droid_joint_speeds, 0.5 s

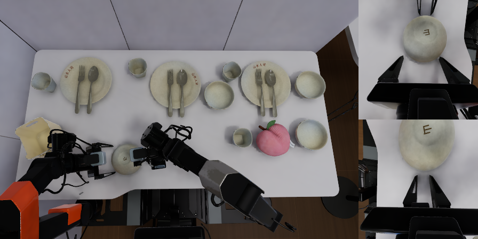R joints 56 126 -89 26 23 -37, 203 96 16, -9 53 -85, 99 16 0, 25. L joints 4 90 -32 24 -42 82, 190 228 19, 13 -67 -73, -99 -16 -3, 94. Camera 152 -2 850, 23 -2 -97, 1 -100 2

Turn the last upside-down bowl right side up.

[0.06, 0.07, -0.11, 0.01, -0.03, 0.06, 0.73, -0.13, 0.01, 0.08, -0.19, -0.07, -0.16, 0.00]
